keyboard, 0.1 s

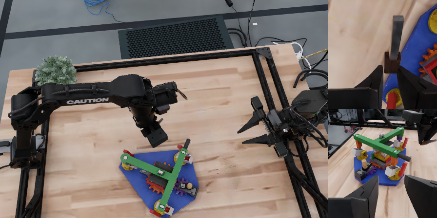R 221 697 226, -90 33 -29, -30 0 95, 29. L -60 776 273, 11 99 -12, 51 -16 -85, 13. Camera 884, -1 91 41, 100 2 0

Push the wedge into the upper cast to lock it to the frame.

R> x1 L> d2 r6 s2 i3 e7 x13
